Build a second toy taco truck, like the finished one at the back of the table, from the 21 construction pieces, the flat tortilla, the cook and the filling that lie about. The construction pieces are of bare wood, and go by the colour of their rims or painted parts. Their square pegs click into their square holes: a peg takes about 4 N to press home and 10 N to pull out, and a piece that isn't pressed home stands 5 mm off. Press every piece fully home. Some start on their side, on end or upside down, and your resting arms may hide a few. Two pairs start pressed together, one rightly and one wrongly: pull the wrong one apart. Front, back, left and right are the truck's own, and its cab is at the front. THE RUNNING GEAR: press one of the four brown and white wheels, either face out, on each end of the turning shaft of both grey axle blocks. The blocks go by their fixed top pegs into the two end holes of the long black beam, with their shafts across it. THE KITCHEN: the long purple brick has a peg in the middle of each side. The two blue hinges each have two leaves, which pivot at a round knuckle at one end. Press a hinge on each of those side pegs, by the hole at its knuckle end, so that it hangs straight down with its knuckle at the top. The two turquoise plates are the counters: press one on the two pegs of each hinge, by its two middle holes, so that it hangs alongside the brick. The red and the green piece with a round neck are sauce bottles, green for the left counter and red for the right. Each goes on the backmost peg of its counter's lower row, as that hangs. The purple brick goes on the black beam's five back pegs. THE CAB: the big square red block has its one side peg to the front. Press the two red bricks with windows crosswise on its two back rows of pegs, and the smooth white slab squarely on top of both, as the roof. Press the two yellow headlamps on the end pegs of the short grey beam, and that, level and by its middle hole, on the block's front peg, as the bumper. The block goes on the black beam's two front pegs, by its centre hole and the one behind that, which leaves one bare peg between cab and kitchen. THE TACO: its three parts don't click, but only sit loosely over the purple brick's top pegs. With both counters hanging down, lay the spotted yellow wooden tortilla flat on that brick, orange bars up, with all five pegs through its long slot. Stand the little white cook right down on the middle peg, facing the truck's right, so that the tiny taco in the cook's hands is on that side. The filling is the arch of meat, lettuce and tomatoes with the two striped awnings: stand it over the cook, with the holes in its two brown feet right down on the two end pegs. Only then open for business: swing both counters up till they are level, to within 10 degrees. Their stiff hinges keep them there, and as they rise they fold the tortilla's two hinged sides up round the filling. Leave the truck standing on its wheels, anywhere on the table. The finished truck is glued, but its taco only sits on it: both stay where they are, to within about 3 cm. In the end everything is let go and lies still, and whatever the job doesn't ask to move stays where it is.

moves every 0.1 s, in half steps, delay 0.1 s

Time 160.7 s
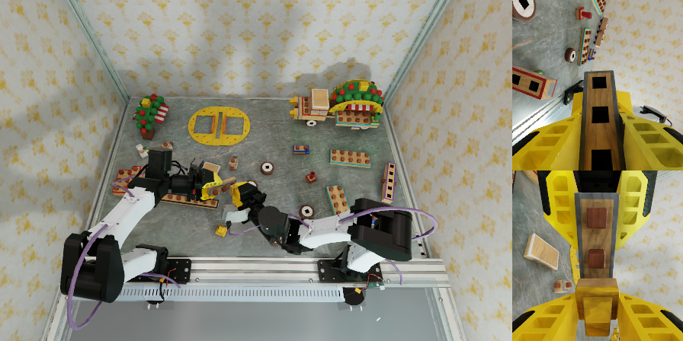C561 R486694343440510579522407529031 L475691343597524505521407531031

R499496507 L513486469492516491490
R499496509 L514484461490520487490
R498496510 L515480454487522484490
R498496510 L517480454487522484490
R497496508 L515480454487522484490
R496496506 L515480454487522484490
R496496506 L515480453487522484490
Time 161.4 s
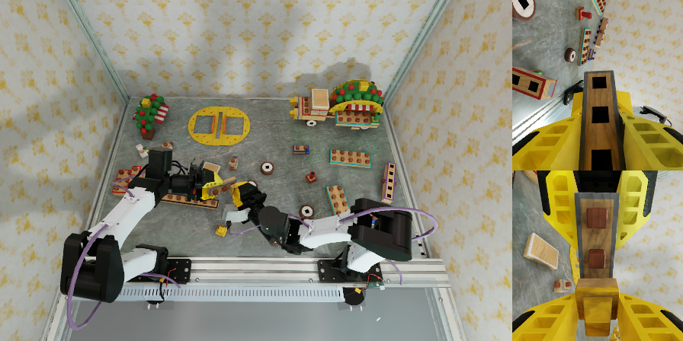C561 R486694343440510580522407529031 L476691343597524505521407531031

R496496506 L515480453487522484490
R495496504 L513484460489520485490
R496496502 L511486465491518489490
R496496502 L510488472492514491490
R496496500 L510490476494512492490
R496496500 L508490483497510493490
R496496500 L507492482495510493490
R496496502 L507492482495510493490
R496496502 L507492482495510493490
R497496503 L507492482495510493490
R497496503 L507492482495510493490
R497496503 L507492482495510493490
R496496502 L507492482495510493490
R496496502 L507492482495510493490
R496496502 L507492482495510493490
R496496502 L506492482495510493490
R496496502 L506492482495510493490
R496496502 L506492482495510493490
R496496502 L506492484497510493490
R496496502 L506492484497510493490
R498496505 L510488472497506493490
R499496507 L514486461494504492490
R497496508501502502490 L517484452491510489490
R498496510 L518480445487520484490
R498496512 L521478437481530480490
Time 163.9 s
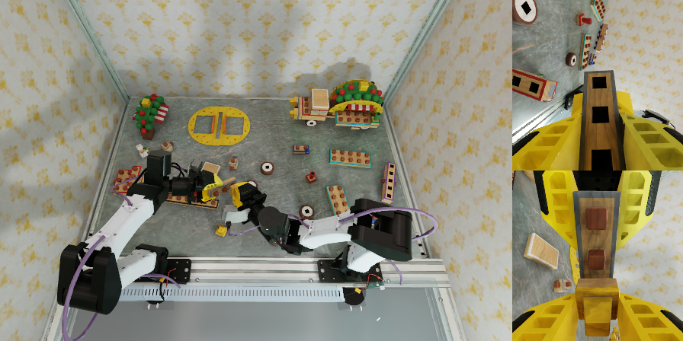C561 R486694343440510580522407528031 L476691343596526510521407530031

R497494514 L522476428479536476490
R499494518501504502490 L522472419478540473490
R499494518 L525468409476546469490
R497494519 L523468410473544468490
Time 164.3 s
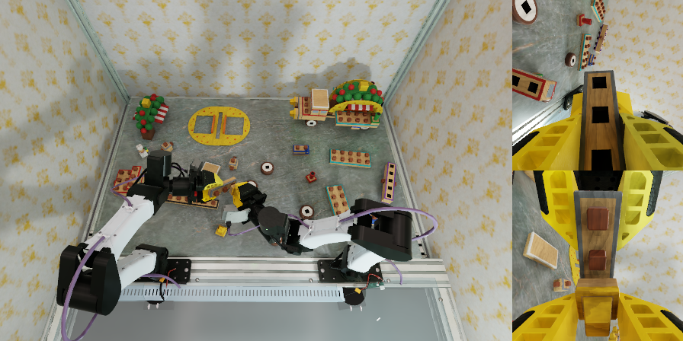C561 R486694343441510580522407528031 L476691343596525511521407531031

R497494519 L523466410472544469490
R496494517 L521466411473548468490
R496492517 L521466411477552471490
R496492517 L521466411482552473490
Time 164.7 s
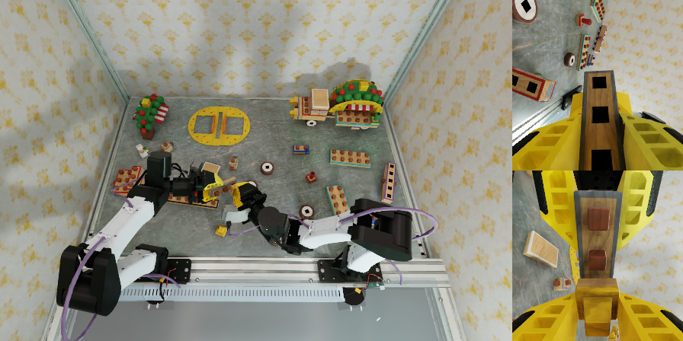C561 R487694343441511580521406528031 L476691343596525511520407532031

R496492517 L521464411482550473490
R496492517 L521464406480542474490
R496492517 L521464406478538473490
R496492517 L521464406472538470490
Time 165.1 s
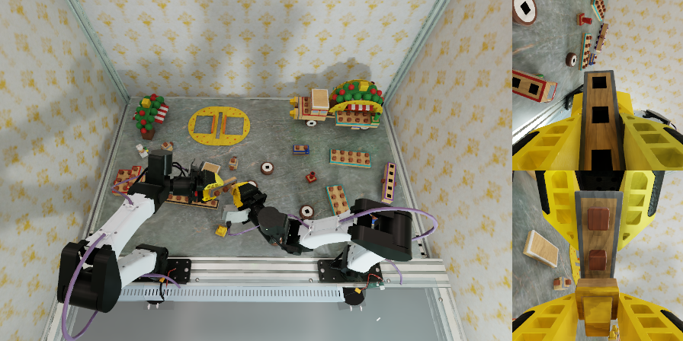C561 R487694343441511580521406528031 L476691343596526510522407529031

R496492517 L523466410471540467490
R498492516 L520470424478540473490
R497492512 L518474436484538478490
R496492510500500504490 L515476448489534483490
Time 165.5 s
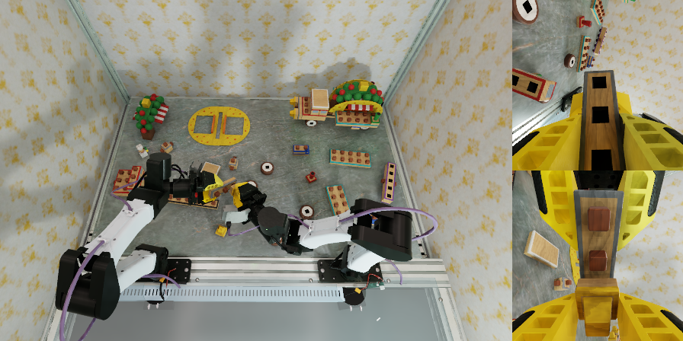C561 R486694343441511580521406528031 L476692342596525513519407532031

R495492509 L514480455489530485490
R494492507 L513480458489526485490
R494492507 L511484465490522487490
R493492505 L509484470493520488490
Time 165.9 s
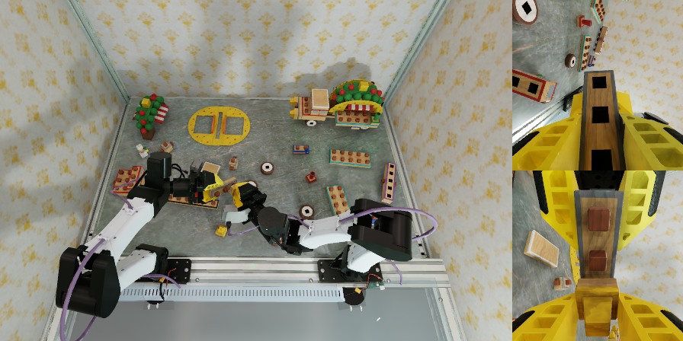C561 R487694343441511580521406528031 L476691342596525512521407531031

R494494502 L507486475493516490490
R494494502500498504490 L505488481494514492490
R494494500 L505490487497512493490
R494494500 L504490490498510494490
R494494500 L504490490495510493490
R494494500 L504490490495510493490
R494494500 L504490490495510493490
R494494500 L504490490495510493490
R494494500 L504490490495510493490
R494494500 L504490490495510493490
R494494500 L504490490495510493490
R494494500 L504490490495510493490
R494494500 L504490490495510493490
R494494500 L504490490495510493490
R494494500 L504490490495510493490
R494494500 L504490490495510493490
R494494500 L504490490495510493490
R492492501 L507488480493516490490
R493492503500498506490 L511486469491522484490
R492490506500498506490 L513484460490526482490
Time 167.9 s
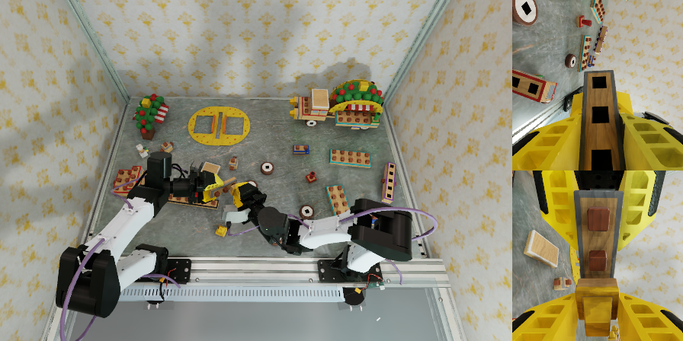C561 R487694343441511580521406528031 L476692342596525512521407530031

R492488506500498506490 L514480451487530479490
R491486508501498508490 L516478441484534477490
R491486508501498508490 L517474432481538475490
R489484511501498508490 L517472423479544472490
R489482511501498508490 L521468415476548469490
R488482514501498508490 L521462406475552467490
R488480514502498510490 L522460397474556463490
R487480516502498510490 L521456391470560460490
R487478516502498510490 L522452382468564459490
R487478516502498510490 L522452382464562457490
R487478516502498510490 L522452382461560454490
R487478516502498510490 L521454385463566455490
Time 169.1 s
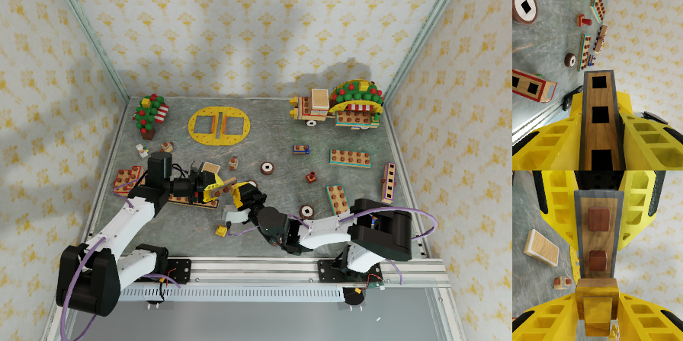C561 R487695343442511581521406528031 L476692343596524512519407532031

R485478515500496511490 L519452386472574460490
R485476515501496513490 L519448386484576468490
R484476513501496513490 L517448382488572471490
R481476512501494513490 L517448376480560467490
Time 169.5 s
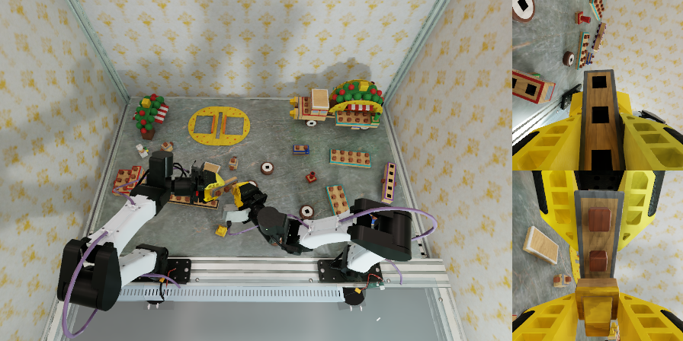C561 R487695344443511581520406527031 L477692343597524508521407531031

R481476512501494513490 L516452374472546464490
R484476513500496511490 L518454379461542458490
R487476516502500510490 L519454392459542459490
R493480518502502510490 L520460418471546467490
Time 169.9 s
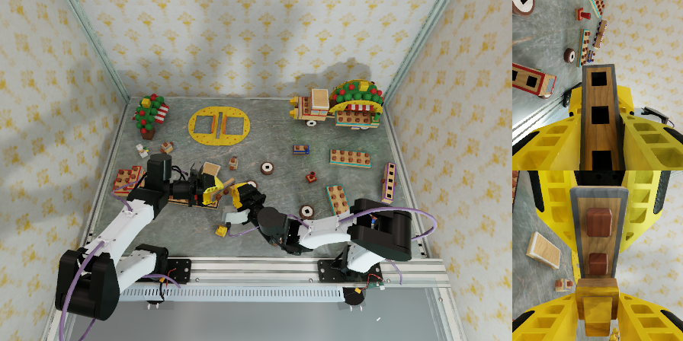C561 R486695343440511579520406528031 L476692340597522510518407532031

R494482516501502508490 L518466436484548478490
R495484513501500508490 L514472451494542485490
R493484509501500508490 L511478460496532486490
R492486506501498508490 L509480459496526486490
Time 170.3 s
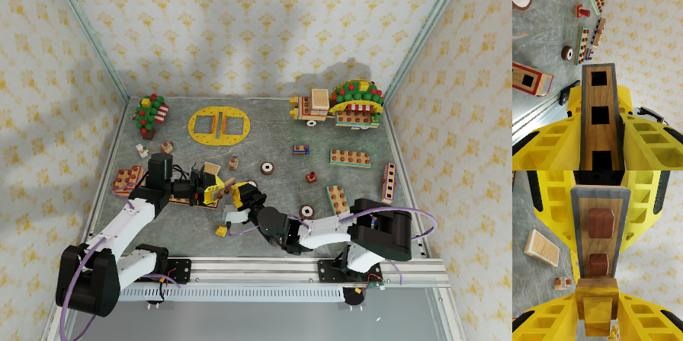C561 R487695343441511580520406528031 L477691341597522508518407533031

R491486504501498508490 L506482469495520487490
R493488503500498506490 L505484476495516489490
R493488503500498506490 L503486481496514491490
R493488503500498506490 L503486481496514491490
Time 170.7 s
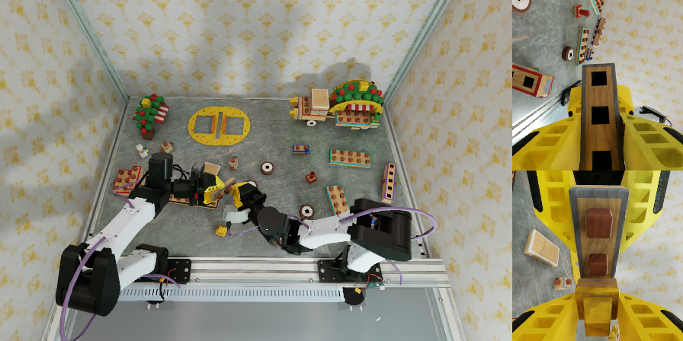C561 R487695343441511580520406528031 L477691341597522507519407531031

R493488503500498506490 L503488486497510493490
R494490500500498506490 L501488491498508494490
R494490500500498506490 L499490498498506496490
R494490500500498506490 L497492503501502497490
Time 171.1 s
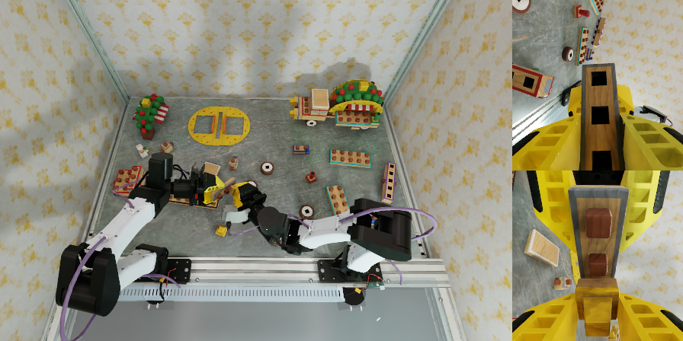C561 R487695343441511580520406528031 L477691341597522507519407530031

R493490499500498506490 L497492503
R494490500500498506490 L498492501
R494490500500498506490 L498492501
R494490500500498506490 L498492501
R494490500500498506490 L498492501
R493490499500498506490 L498492501
R493490499500498506490 L498492501
R494490500500498506490 L498492501
R494490500500498506490 L498492501
R493490499500496504490 L498492501
R493490499500496504490 L498492501
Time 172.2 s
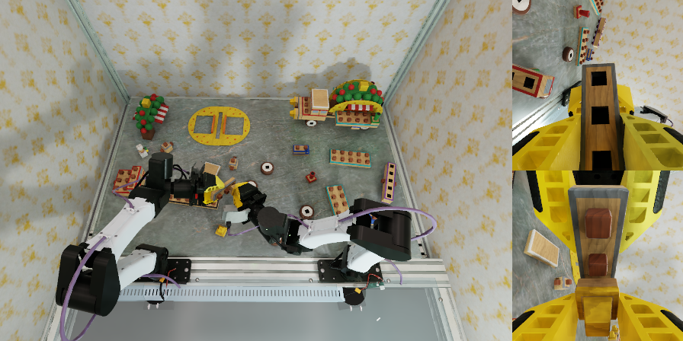C561 R486695343441511580521406528031 L477691341597522507519407530031

R493490499500496506490 L498492501
R493490499500496506490 L498492501
R495490498500496504490 L492494508
R494490496500496504490 L488494514497502499490
R494492496 L485496517
R497494497 L485496521499498503490
R497496497 L482500525502494504490
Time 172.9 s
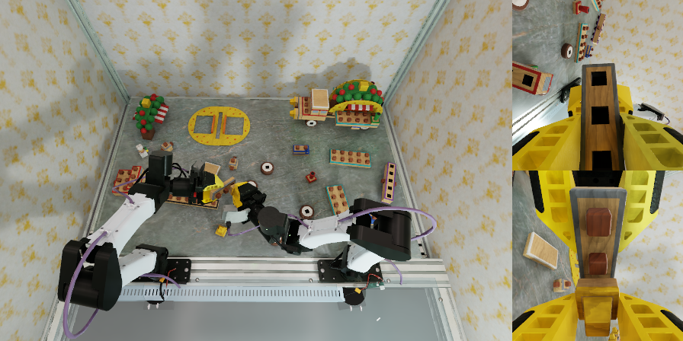C561 R486694343440510580522406528031 L476691341598521504519407532031

L480502530504492505490
L481504532504492505490
L484504529504492505490
R507504501 L486504528505490507490
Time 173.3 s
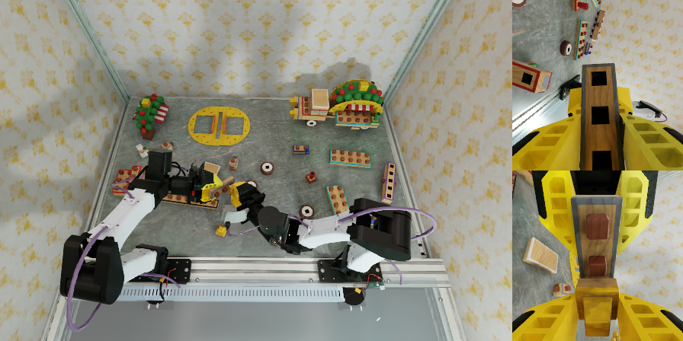C561 R485693343438509578523407529031 L476690341598520502519407533031

R507506501 L485504526505488507490
R507506501 L485504526505488507490
R507504501 L485504526505488507490
R507504501 L485504526505488507490
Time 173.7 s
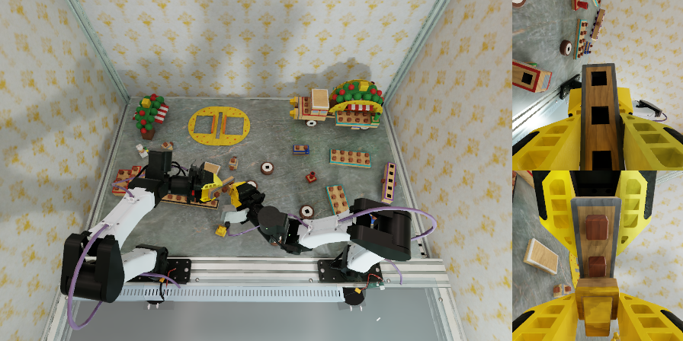C561 R485693343438509578523407529031 L476690341598520501519407533031

R507506501 L487504525505490507490
R507506501 L490504522505492507490
R507504501 L494506516503492507490
R507504501 L496508510500494506490
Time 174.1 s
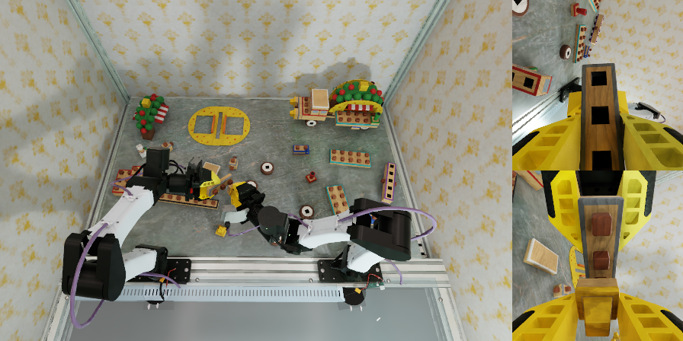C561 R485693343438509578523407529031 L474690343598521504518407532031

R505506502 L496508506500496504490
R505504502 L497504503
R504506500
R504506498
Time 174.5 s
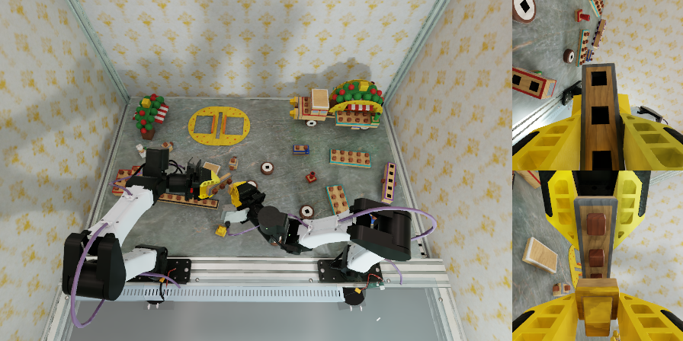C561 R485693343439509579523407528031 L474691344597523506520407532031

R502506499
R503506501
R502508499
R502506499
R501506497
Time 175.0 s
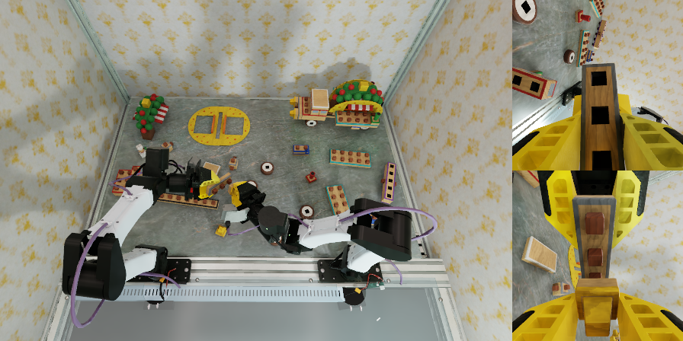C561 R485693343439509579523407528031 L474691344597523506520407532031

R502506499
R502504499
R502504499
hold
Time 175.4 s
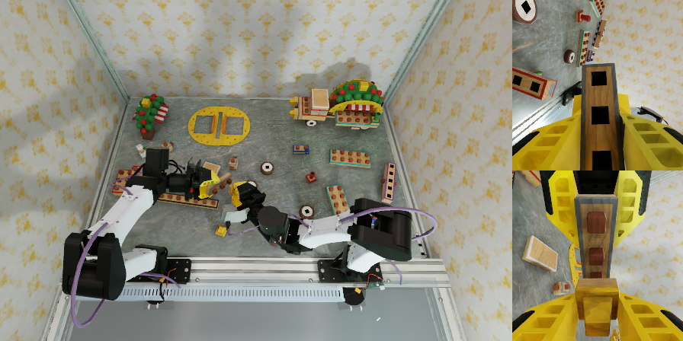C561 R485693343439509579523407528031 L474691344597523506520407532031

hold
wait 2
L500500500498510496490
L497500499497520493490
L497498497495530489490
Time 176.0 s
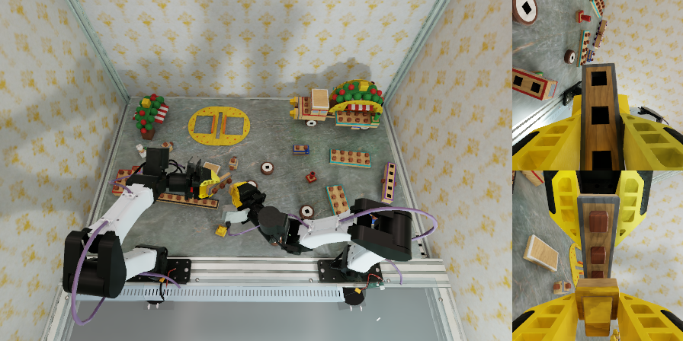C561 R486693343439510579522407528031 L473691346597523505521408532031

L496496484496536486490
L502494469496528486490
L508490453495518487490
L508486451495510489490
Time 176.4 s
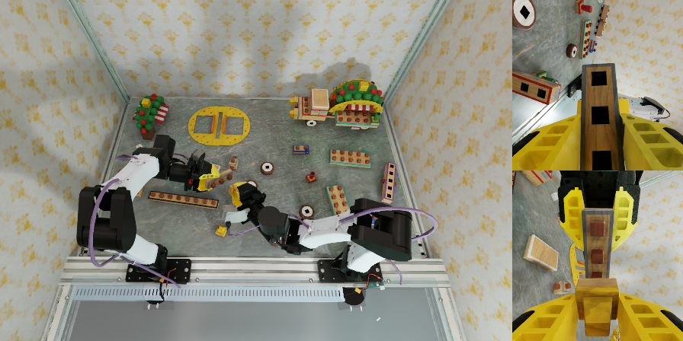C561 R486693343439510579522407528031 L473692349597522492523407529031

L509484464496506491490
L506488469494504492490
L505488472492504492490
L505490472492504492490
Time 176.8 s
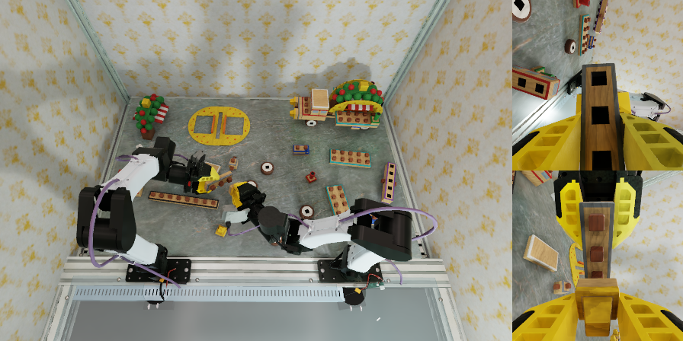C561 R486693343439510579522407528031 L473692347597521491523406527031

L506492474492502492490
L506494478493502494490
L505494485494502496490
L503496497
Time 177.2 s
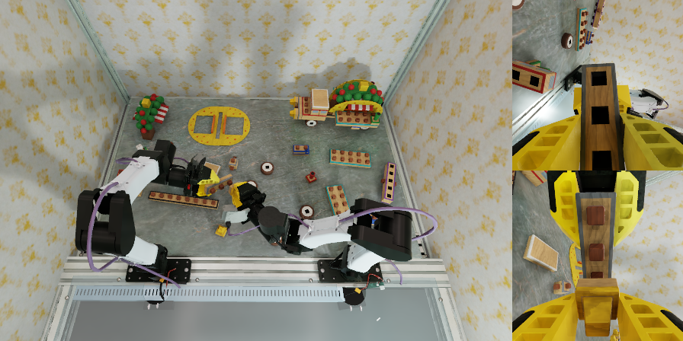C561 R486693343439510579522407528031 L473691344598518489521406528031

hold
hold
hold
hold
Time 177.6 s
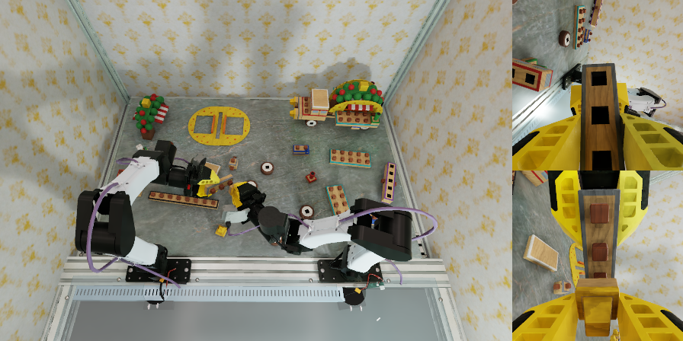C561 R486693343439510579522407528031 L473690344598517489520406529031

L502504499
L503504497494500500490
L501504497
L499504498
L499504498
L499504498
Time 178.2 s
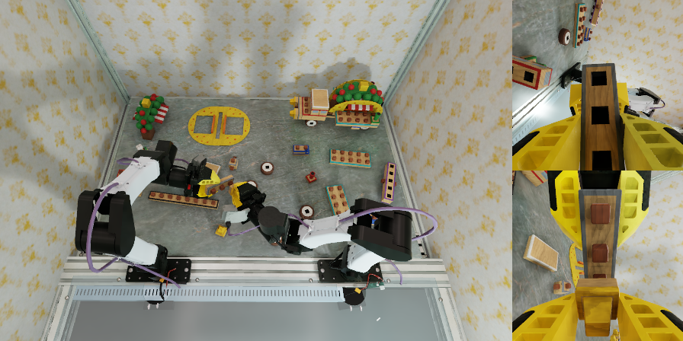C561 R486693343439510579522407528031 L474690344598517488520407531031

L499504498
hold
hold
hold
hold
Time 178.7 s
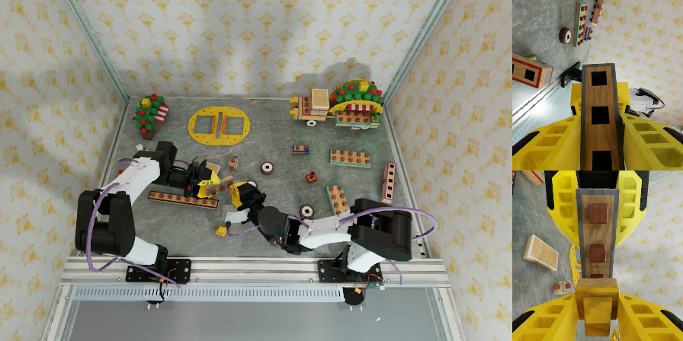C561 R486693343439510579522407528031 L474690343598517488520408533031

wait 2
L507500497503504501490
L513500490503508501490
L511500491503508501490
L507500495
R499498503 L506498493500504500490
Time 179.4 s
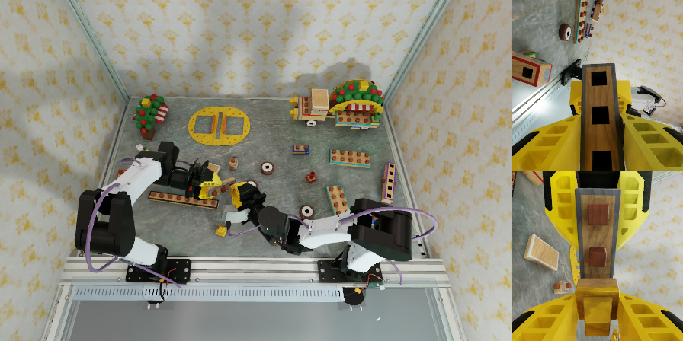C561 R486694343440510579522407529031 L475691342598517486521408532031

R499498503 L507498491497504499490
R498498505 L508496488496506500490
R498498505 L507496486495504498490
R499498507500502500490 L506494484492504497490
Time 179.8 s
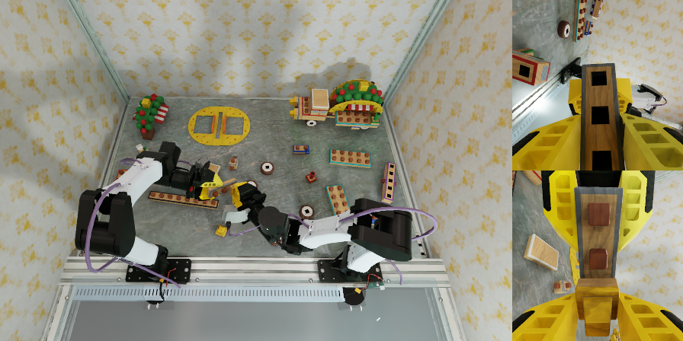C561 R486694343440510579522407529031 L476690341597516484521408532031

R499498509 L507492480490506498490
R499498509 L507492480490504498490
R499498509 L507492482490504498490
R499498509 L507492482488504498490
R499498509 L507492482490504498490
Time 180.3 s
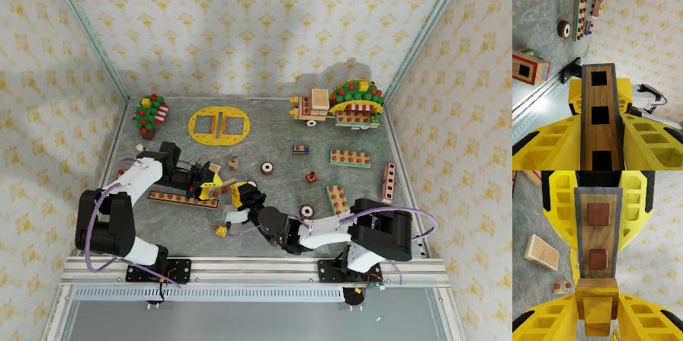C561 R486694343440510579522407529031 L476690341597516484521408532031

R499498507 L505494487493504499490
R500498504 L503496492496502500490
R499498503 L501498497498502501490
L501498497
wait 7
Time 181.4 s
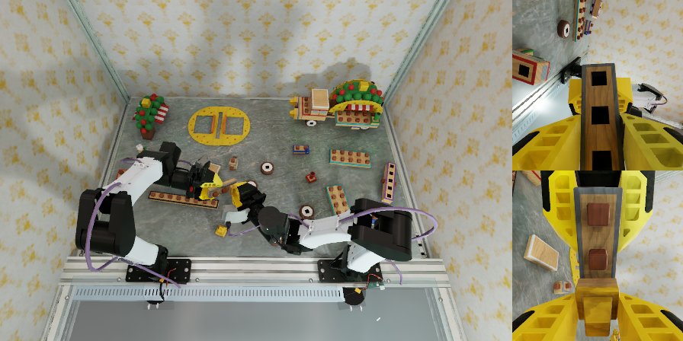C561 R486694343440510579522407528031 L476690341597516484521407531031

hold
hold
hold
R500502504 L508496483495500498490
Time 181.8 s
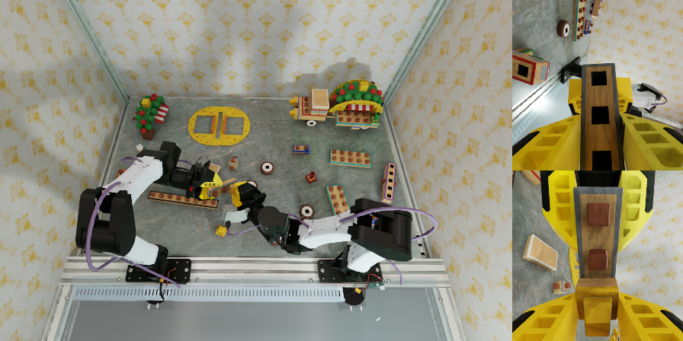C561 R486693343440510579522407528031 L476690341597516484521407531031

R499502509500502500490 L513490469491498493490
R501502513 L514484457485502491490
R503502518502506499490 L518476449481508486490
R507502521502508499490 L518478460476508484490
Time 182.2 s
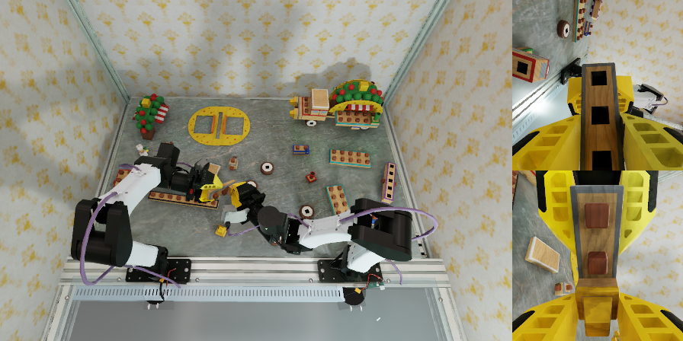C561 R485693343439510578522407529031 L476690340598517486520407531031

R509504520501508497490 L518480460473508483490
R506502519502508499490 L516480461475512482490
R506500519502506499490 L514476461476516484490
R506500519503508501490 L516476461479516487490
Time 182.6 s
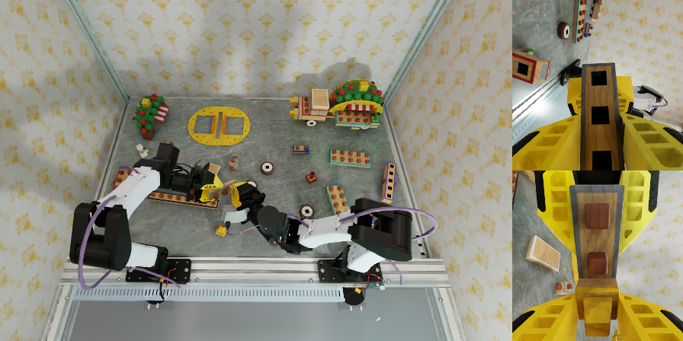C561 R485694343439511579522407530031 L476690340598517486520407532031

R505500517502506499490 L514476457482512488490
R502498514 L513476453483504490490
R502498514 L513476453483500490490
R502498514 L513476453479502487490
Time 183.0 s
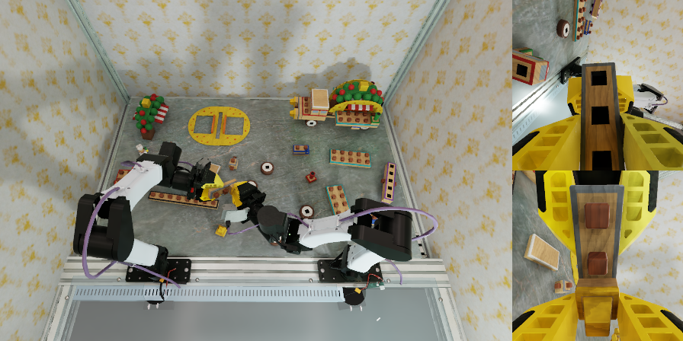C561 R485694343440511579522407530031 L476690340598516485520407532031

R505500517502506499490 L514476457474504485490
R507500517502506499490 L514482470481508486490
R505500513504506500490 L510486478487510490490
R505498511504504500490 L509488485491510493490
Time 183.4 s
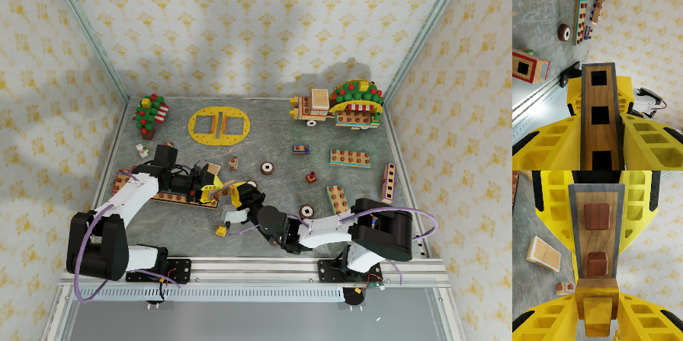C561 R485694343439511578522407530031 L476690339598517490520408533031

R503498507 L508490488493510494490
R502498506 L507490486495508493490
R502498504 L504494490496504495490
R501498502 L502496495498502496490
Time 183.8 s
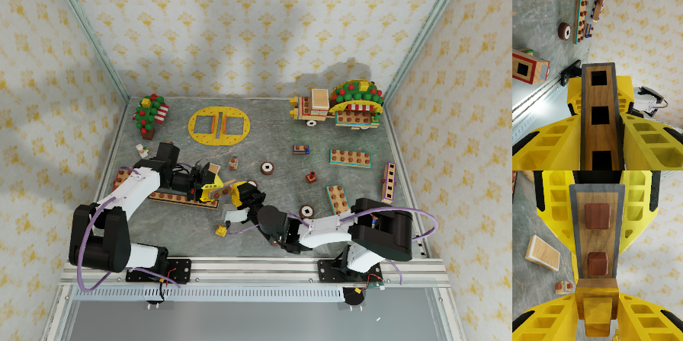C561 R485694343439511579522407530031 L476690340598518487521408532031

R499498498504500500490 L500498500501500497490
L499500503502500499490
hold
hold
hold
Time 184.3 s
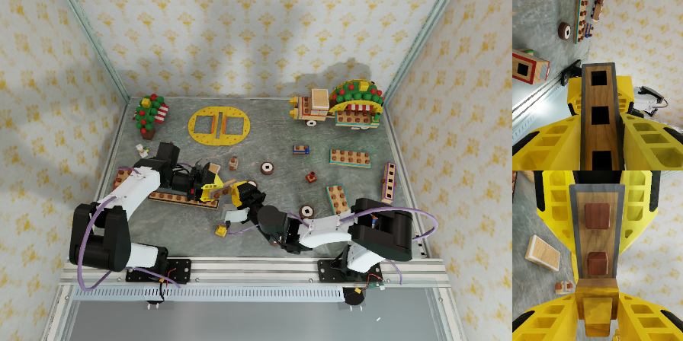C561 R485694343439511579522407530031 L476690340598518487521408532031

hold
hold
hold
hold
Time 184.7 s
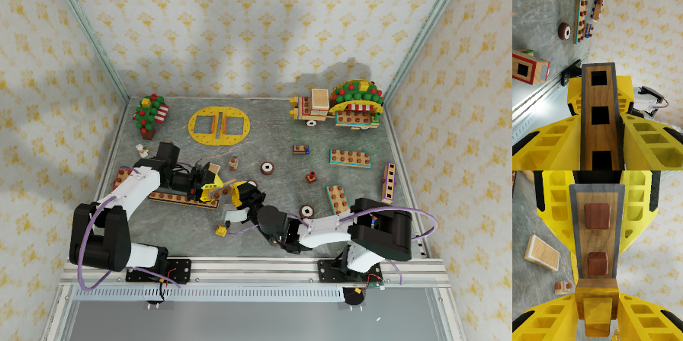C561 R485694343440511579522407530031 L476690340598518487521407532031

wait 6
R501498497503500501520
R501498497503500501520
R501498497503500501518
L498500510508498499490
R501498497 L497500514510498498490
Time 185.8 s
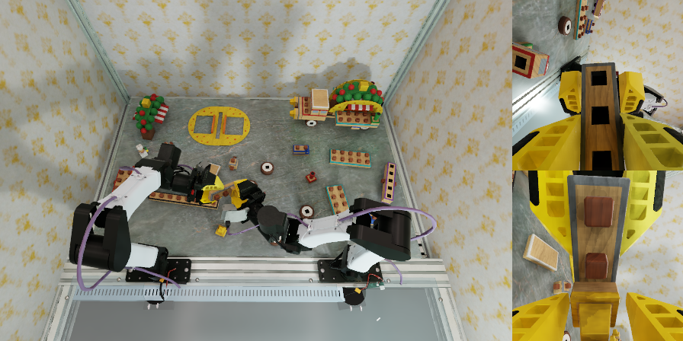C561 R485694343440510579522407528049 L477690338597517485521409535031

L497500514510498498490
R512502482 L498500512510498498490
R523502466 L499500509508498499490
R540502451 L499498507508498499490
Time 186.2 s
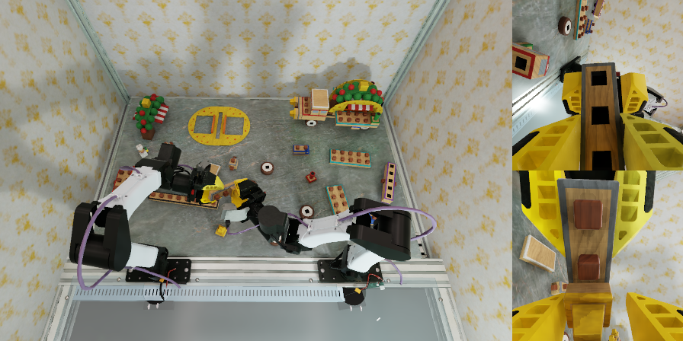C561 R486693343440509580523407528049 L477690339597517485521408534031

R551492435 L498500505
R539482453489510505509 L473494518500486500490
R524484475479520507509 L448488531498474501490
R512498493475524502500 L442486531498472501490
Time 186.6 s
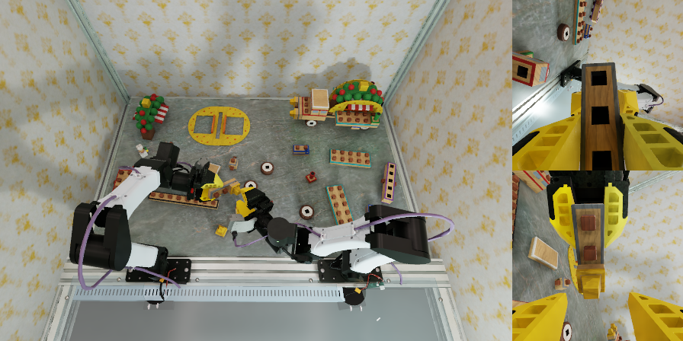C561 R490690335440507580526408528056 L475690342598517490519407532031

R502498495473526503500 L438480528498472501490
R499498492469528504500 L437474526498472501490
R499502492472526505500 L442470527500474500490
R498510490471528504500 L440468528502474499490
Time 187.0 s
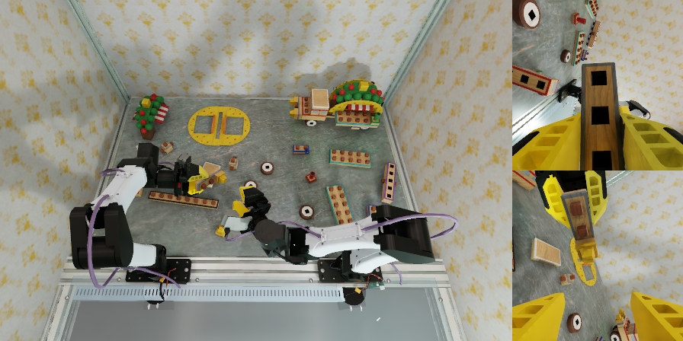C561 R488686334449513585536413535058 L464689349598517508513407535031

R500524489470530500500 L438466528500472500490
R499530487471528497500 L444468526500474500490
R502528488471528497500 L443468529500472500490
R503532488469530498500 L440466532497470499490
